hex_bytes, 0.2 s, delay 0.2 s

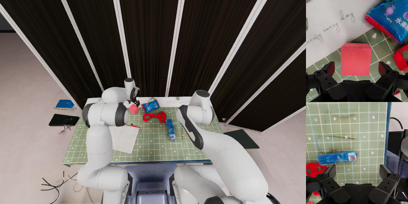R 256 783 418, -3 100 -2, -1 -2 -100, 85. L -179 977 744, 0 100 0, 87 0 -49, 85. Camera 1080, 1 78 63, 100 -2 0

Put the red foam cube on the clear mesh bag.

8008008008008008000048027F28E17F57FD838003
